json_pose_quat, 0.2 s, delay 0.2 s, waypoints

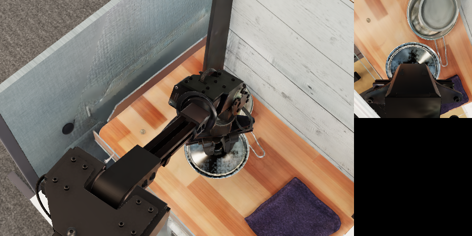R 288 83 91, 1 0 -100, 89 -46 1, 16. Camera 17 -147 852, 30 35 -89, 76 -65 0
{"arm": {"position": [0.288, 0.083, 0.091], "rotation": [0.005, 0.853, 0.522, 0.005], "gripper": 0.016}}

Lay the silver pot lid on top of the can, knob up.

{"arm": {"position": [0.320, 0.111, 0.094], "rotation": [0.002, 0.884, 0.468, 0.003], "gripper": 0.001}}
